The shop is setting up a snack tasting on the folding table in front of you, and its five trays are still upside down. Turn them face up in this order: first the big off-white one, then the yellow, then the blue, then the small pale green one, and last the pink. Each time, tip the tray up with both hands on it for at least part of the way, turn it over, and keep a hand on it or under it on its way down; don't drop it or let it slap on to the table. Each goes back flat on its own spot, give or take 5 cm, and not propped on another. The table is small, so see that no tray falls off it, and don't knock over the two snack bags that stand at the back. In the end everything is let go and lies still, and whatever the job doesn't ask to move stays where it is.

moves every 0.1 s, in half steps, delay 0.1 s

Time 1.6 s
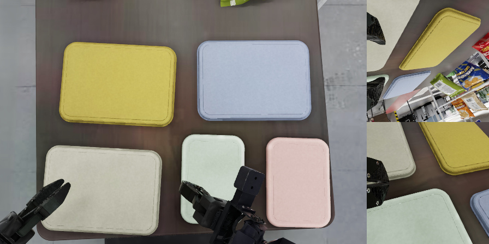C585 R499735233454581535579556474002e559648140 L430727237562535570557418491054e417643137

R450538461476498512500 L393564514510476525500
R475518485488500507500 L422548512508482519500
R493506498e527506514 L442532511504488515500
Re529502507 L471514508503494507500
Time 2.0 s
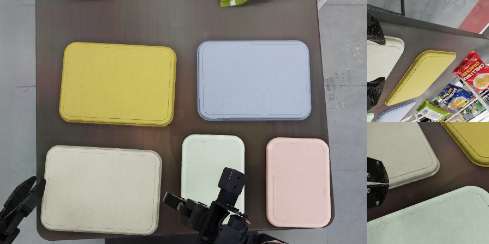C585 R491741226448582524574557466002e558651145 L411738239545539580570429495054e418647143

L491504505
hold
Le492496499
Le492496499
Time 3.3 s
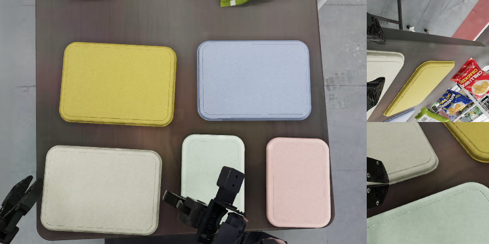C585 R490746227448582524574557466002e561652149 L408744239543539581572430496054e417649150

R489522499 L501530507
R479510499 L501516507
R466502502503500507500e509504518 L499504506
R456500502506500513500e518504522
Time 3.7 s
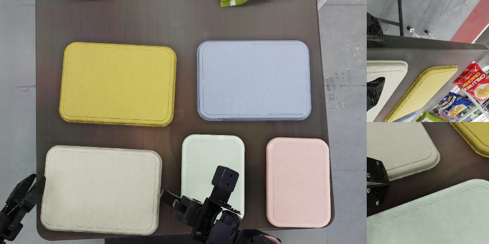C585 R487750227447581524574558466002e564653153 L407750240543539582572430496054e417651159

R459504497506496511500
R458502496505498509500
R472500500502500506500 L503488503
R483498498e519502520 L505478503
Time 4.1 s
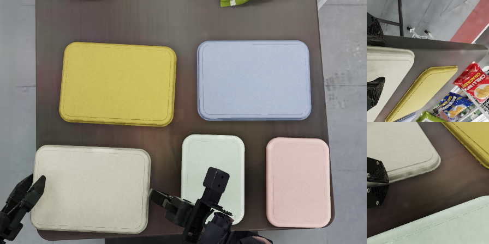C585 R480750228442576527570564469002e565654156 L407749241543539582572431496054e417651158

R493500501e529502523 L506462498
R493502495 L507454492e487474430
R493500495 L509438492e484466420
R496502495 L516430487
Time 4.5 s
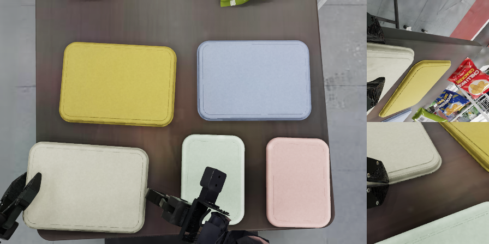C585 R478750228441576528569565469002e568654159 L408741242542539582572431496054e416647147

R496502495500498503500e518500516 L524416488
R493500495e521500519 L527410489
R495502497 L532408489
R492498496 L537410488
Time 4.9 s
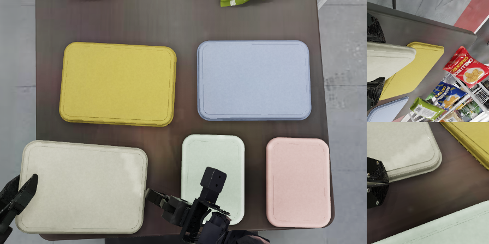C585 R478750228440575527569566469002e570654161 L412723242543539582572431495054e415639132

R493500498 L545412489
R492498499501500502500 L552414491
R492498499e511500514 L559420491
R489496499e515500516 L562422491e506452454
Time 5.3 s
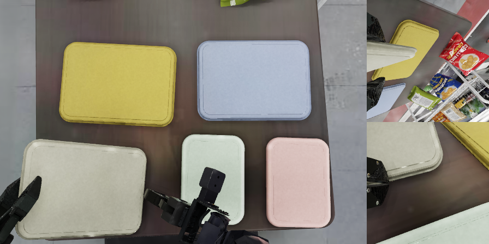C585 R477750228440575527568566469002e570654162 L422705241543539582572431495054e417631121

R493498498501498502500 L569428490e504452458
R492498499 L576432489
R494500499 L566450490
R493498501 L553464493
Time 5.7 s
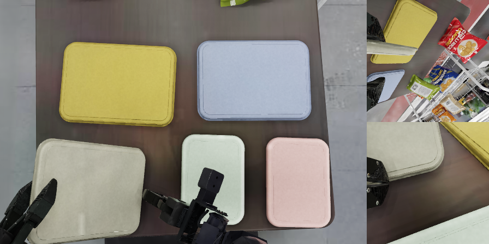C585 R477750228440575527568566469002e572654164 L435691240543539582572431495054e419623113

R493496501e508500509 L529484494e492480491
R493496501e508500509 L512494496e486486496
L502502496
hold
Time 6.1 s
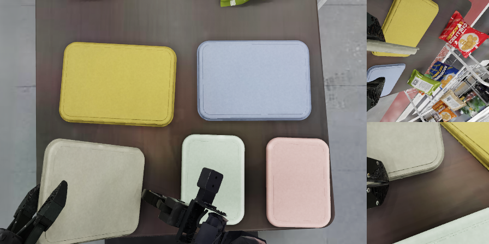C585 R476750228439575528568567469002e573655165 L440688240543539582572431495054e419620111

L502502499499500498460
L502502499499500498460
L500502497498500501460
L500500500498500501472
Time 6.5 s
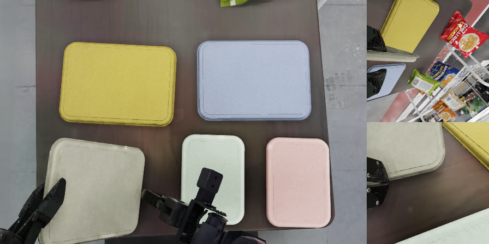C585 R476750228439575527568567469002e573655165 L440688240543539581572430496021e419620111

L502500499500500500484
L499502498500500500486
L499502498500500500486
L499502498500498500486
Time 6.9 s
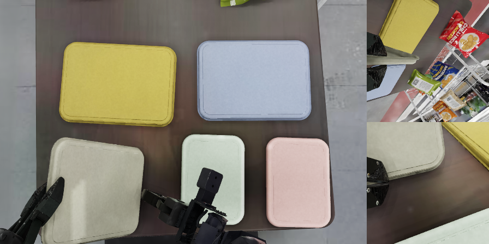C585 R476750228439575527568567469002e573655165 L440688240543539581572431495014e419620111

R496500501 L500504497
R493500501 L502506499
R494500499 L502506499e487496503
R496498498 L500506497e487494503
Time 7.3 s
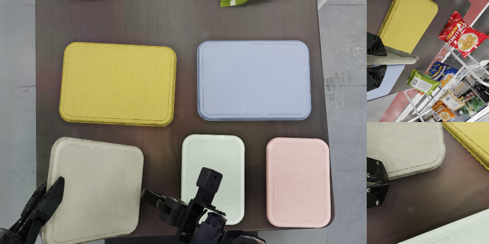C585 R475750228439575528568567469002e572655165 L440687240542538582572431495014e420620111

R496498498 L502508493
L501508494
L501508494
L501508494
L501508494
L501508494
L501506494
R510482497 L505484496498500510490
R523464497 L507462497498500520490
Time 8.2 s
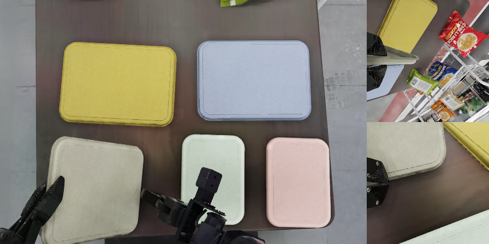C585 R475749228439574528568567469001e573654165 L440687240542539582573432496014e418619111

R549452519503504500500 L515440521500502541490
R564446541502508499500 L521426545504500556490e477490503
R556456581503512497500 L535434556508502563490e470518524
R539468612506516498500 L548454553506504562490
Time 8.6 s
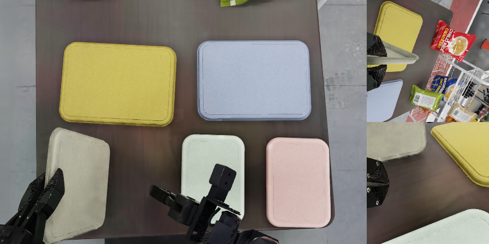C585 R482739233440574530566567467001e580652163 L442678245525551582591459497013e416617111

R535482632507518497500 L548480531507504559490
R534492634507518497500 L542496507509504559490
R537502635506520495500 L535538464505504560490
R537508635506520495500 L530560442505504560490
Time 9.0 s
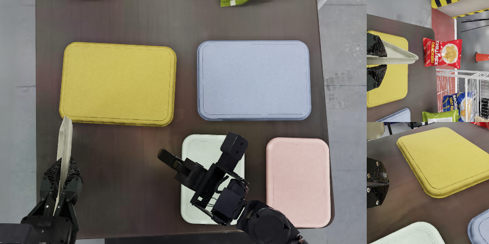C585 R488735257444573540563568463001e577654172 L448677249500555584600506496013e412624118

R535516629506518498500 L530588442501504556490
R535522626506518498500 L533594458502504550490
R530528594505514496500 L538582480502502532490
R523526566502510496500 L546572493501500514490
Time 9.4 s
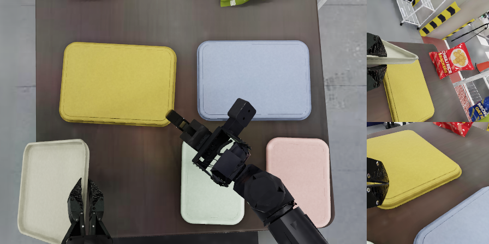C585 R492738281450571549559570459001e571655184 L452694238481550585590543495013e413629122

R518520532500506497500e502494534 L548570502
R513508516e513494523 L551576502
R511508501 L561584499
R511506501 L572594496
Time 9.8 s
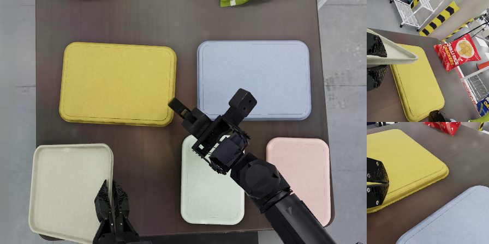C585 R493740287452571551558570457001e569654190 L462710237478548585588547496014e423638126

R514504504 L575600494
R514504504 L573600495
R508502504 L562602496e550546568
R504502502e513494513 L553602498e547544580
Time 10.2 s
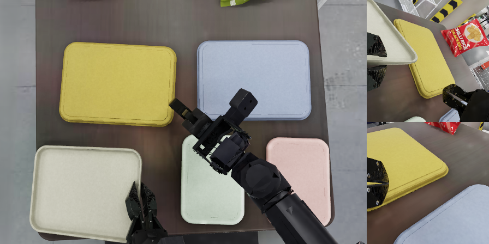C585 R494741287453572551558569457001e570654190 L475731235478548585588547496013e436647134

Re516494513 L533580506502502499488
L525558508502502499491
L515538506502500499491
L511526504500498500491e510514541
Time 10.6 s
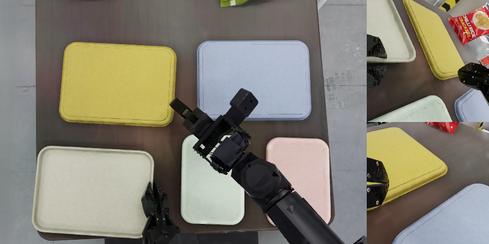C585 R495741287453572551558569457001e572654192 L481746234479548585588547495010e443653146

L507510505e497508528
L506500508
L501498504
hold
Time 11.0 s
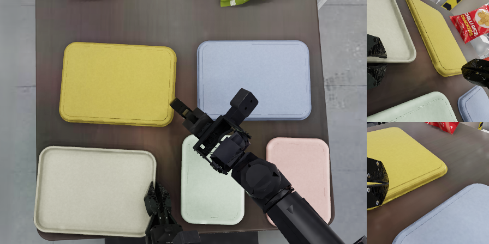C585 R495741287453572551558569457001e572654192 L482749234479548585588548495010e445654150

hold
L501498504
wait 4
R503500500500500500540 L503498500502500499524
R504500502500500500540 L506496501502500499524
R504498502500500500533 L509494498499500498521
R501498502500500500516 L510490500499500498510e481502508
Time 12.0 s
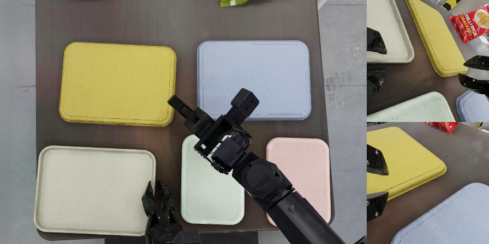C585 R495741287453572552558569457033e572653192 L483748235479548585588547496027e444654151

R500500500500500500506 L510478497498500488500e462500500
Re509496511 L510466500499502483500
Re510496512 L488458510495502475500
L467460516490504472500
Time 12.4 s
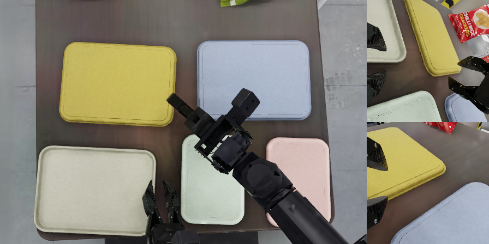C585 R496741287453572552558569457043e573653193 L485742236484551585593537495033e436653150

R497498500 L421472549487504477500
L399484569482506481500
L382490583482506484500
L386488588485506484500
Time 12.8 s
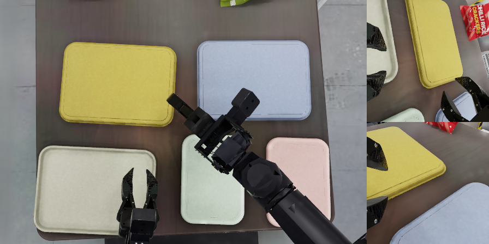C585 R496741287453572552558569457043e573653194 L472738245499562578597519487033e417648150

L386492588485506484500
L385494590485506484500
L383498590485506484500
Re509496511 L383500590483506485500
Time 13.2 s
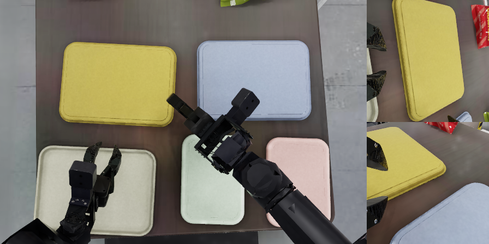C585 R496741287453572552558569457043e574653194 L451738261513571569598502480033e400642159

Re509494511 L381504589483506485500
L384502594485504484500
L385508590483504485500
L390512589483504485500
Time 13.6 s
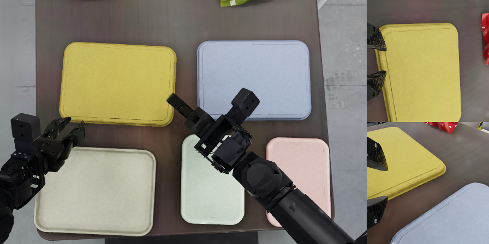C585 R496741287453572551558569457043e575652195 L430741277526578557596486475033e393637173

L414512572488502489500
L443512554492502493500
L479510525496502495500
L490502510
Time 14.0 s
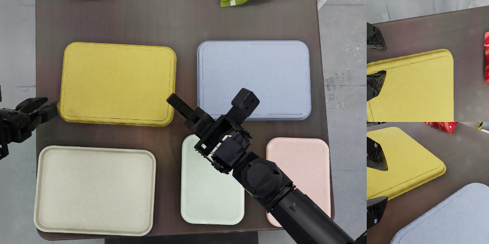C585 R496741287453572552558569457043e575652195 L415743289534580550594476474033e395637188

hold
L499504496
L500504497
L499504496
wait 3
R500508500 L500510497498500501473
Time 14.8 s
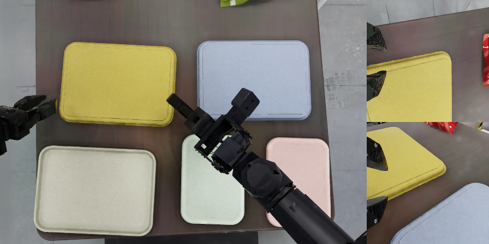C585 R496741287453572552558569457043e574652195 L415743290534579550594476474033e396637190

R497516500 L499520498498500501473
R497528497 L502528499500500500479
R496532498 L501532502500500500493
R499528498 L501526502
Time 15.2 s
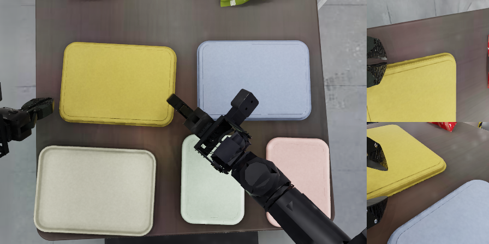C585 R496744288453571552558569457043e573652196 L414748289534580550594476474005e398638191

R497518497 L503516503
R496512498 L501508504
R495512497 L501510502
R495506497 L501504502
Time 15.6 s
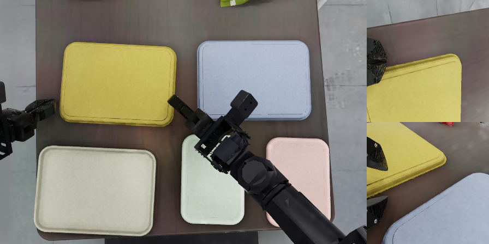C585 R496748288453572552558569457043e571652197 L415751289534580550594476474002e401639193

R496502495e503496507
R497502497e505496509 L500504497
L500504497
L500504497
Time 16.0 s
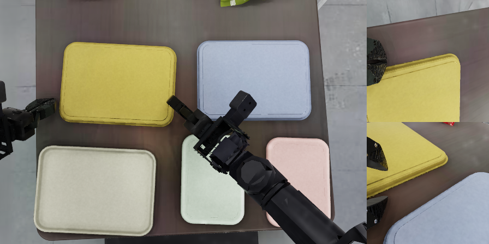C585 R495748287453572552558569457043e571652198 L415751290534580550594476474002e401640194

L500504497
L500504497
L500504497
R500504500 L499504496
R500506500 L499504496
R500506497 L499504496
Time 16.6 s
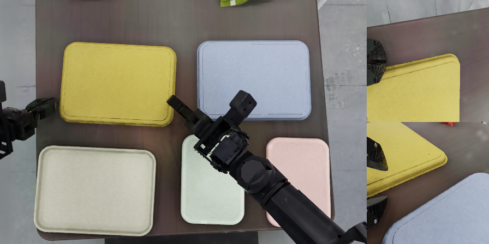C585 R495748288453571552558569457043e571652198 L415751290534579550594476474002e401640194

R501506494 L499504496
R501506494 L499504496
R501506494 L499504496
R501506494 L499502496
R499506493 L499502496
R499506493 L499504496
R501506494 L500504497
R501506494 L499502496
R501502494 L507500497
R501498494 L515496496
R501498494 L522498495
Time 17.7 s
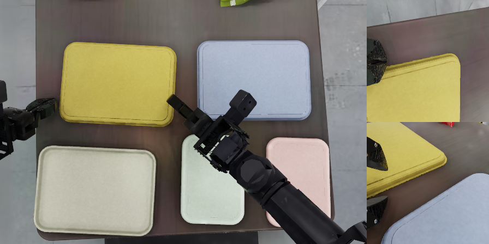C585 R495748288453571552558569457043e571652199 L416751290534580550594477474002e401640194

R497498497 L523500497
R492498496 L523500500
R486496496498498501500 L524500498499502496500
R479494494500498503500 L522498498498502494500
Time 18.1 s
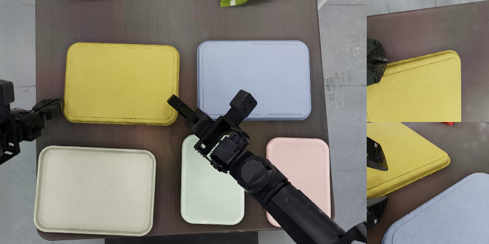C585 R496748288454572552559569457043e571652199 L419751289533580550594477474002e401640193

R474492493499496506500 L526498497499502493500
R470490491499496506500e499498508 L532498498499502493500
R464488491501496507500 L537498498499504493505
R457486488502494506500 L543498499501504492505
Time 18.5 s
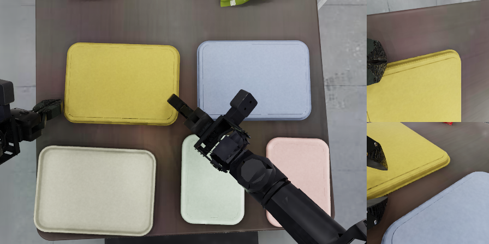C585 R496748288454572552558569456044e571652199 L419751289534580549594476474001e401640193

R453484487501494507500 L549498497500504490505
R455480485501494507500 L549498497500504490505
R456476487499494508500 L546498496500504490505
R455458485499494508500 L546498496500504490505
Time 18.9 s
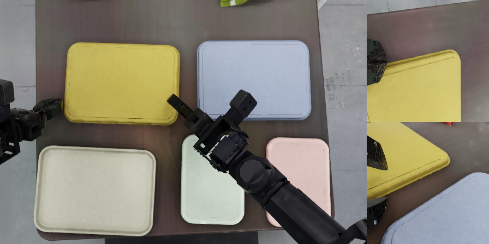C585 R496748288454572552558569457045e572651199 L419751289534580550594476474001e401640193

R455442485502494509500 L546498496500504490505
R452418488503492510500 L543498496498504491505
R449404485502490509500e534494491 L543498496499504493505
R442386485502486509500 L540498496499504493505
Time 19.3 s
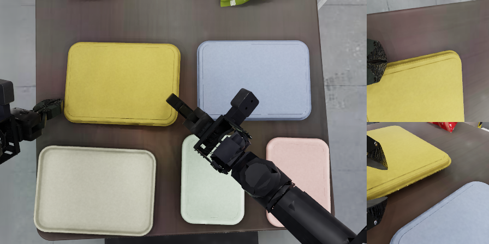C585 R495740287454572551559568457045e577651198 L419751289534580550593476474001e401640193

R436378482503480510500 L537500495501504492506
R426374482504474512500 L535500495499504493506
R421376482503472510500 L535500495499504493506
R415382481503470510500 L533498496499504493506
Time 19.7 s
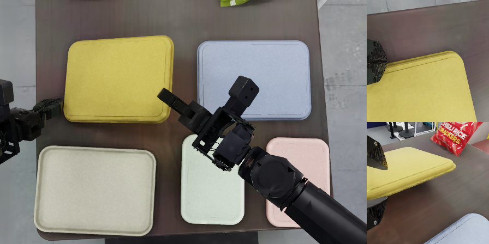C585 R490720287448571547562569464046e584648199 L419751289535579550593476474000e401640193

R410386481503466510500 L532496495499504493506
R407396480505468509500e476494535 L530494496498504494506
R404404480505470509500e464498535 L529492494498502494506
R399414484502476509500 L524492498500502490506
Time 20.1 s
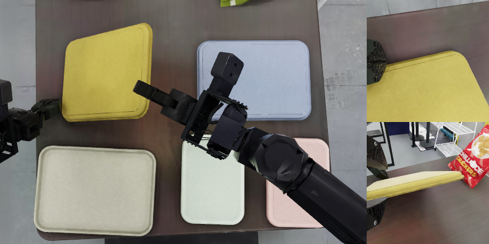C585 R477699287438568539565572477046e583645207 L418751289534580549594477474000e401640193

R398422485501480507500 L521492501501502489506
R396436486501486504500 L517494502499502486506
R399448487501492504500 L513494503498502481506
R404460490 L509494505499502480506
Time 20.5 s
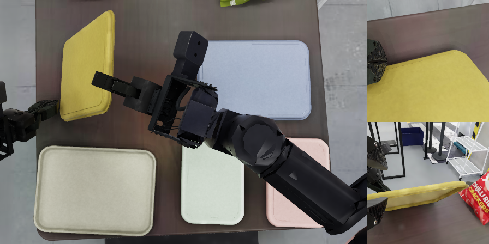C585 R458682288431564534563576485045e573644214 L417750288538579548592471474000e401639194

R413472491500498500500 L506494508501500482506
R422482493 L505496509500500484505
R429490495500498500500e453484528 L503494510500500487505
R439496498e461480529 L503494510500500490505
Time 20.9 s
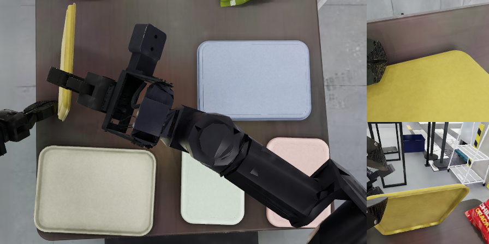C585 R441674288429562534561578486044e560643219 L416750288547575547588461475001e404639199

R446500497 L500494510501500492505
R452504498 L500494510502500493505
R458506498 L500494510502500493500
R463508499e476478522 L500494510
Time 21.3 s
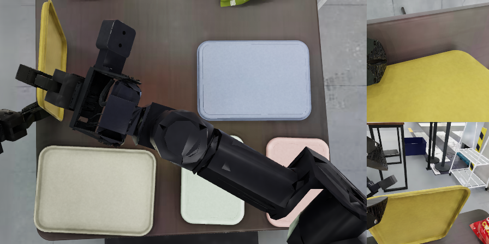C585 R430671288428561534561578487043e552639223 L416751288551572547586456475002e407639204

R466510499499500498500e482476525 L499494511500500497500
R472512500 L499494508
R477514500 L499494508
R490514500 L501494507
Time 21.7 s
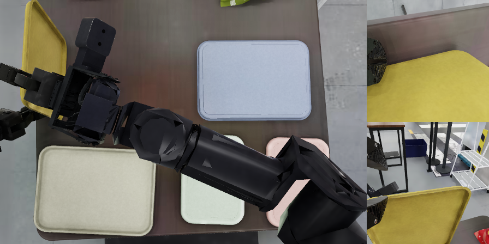C585 R422670288428560534560579487043e547635228 L415750288552571547585454475003e410638208

R502514499 L499494506e513496516
R504516499 L499494506e513496516
R504516499 L499496506e514498517
R506516498 L499496506e517500515
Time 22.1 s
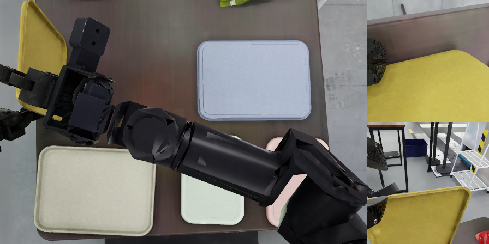C585 R421670289428560534560579488043e547633230 L415750288552571547585454475003e410638209

R507516499 L502496506e513502510
R507516499 L499496506e513502507
R507516499 L499496506e513502507
R507514499 L501494507e512504506
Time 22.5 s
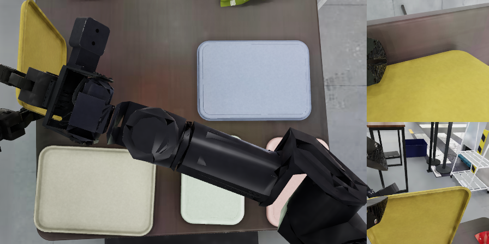C585 R421670289428560534560579488043e547633230 L415750288552572547585454475003e410637210

R507516499 L503494507e511504504
R507516499 L502496506e511504504
R506516498 L500496503e514504504
R506516498 L499496506e512504506
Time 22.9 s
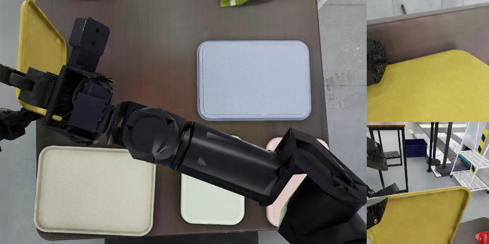C585 R421670289428560534560579488043e547633230 L415750289552571547585454475003e410637210

R507516499 L501496504e515504506
R507516499 L502496506e514504504
R506516498 L502494506e513504503
R506516498 L500496503e514504504
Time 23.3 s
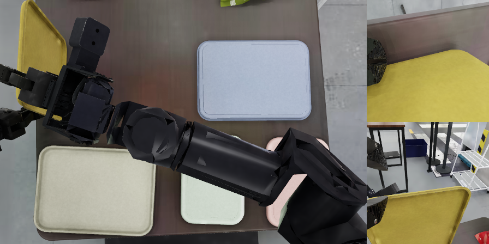C585 R421670289428560534560579488043e547633230 L415750289552571547585454475003e410637210

R506516498 L498496504e515506506
R507516499 L500498503e518506506
R506516498 L501496507e515506506
R506516498 L503494507e515504506
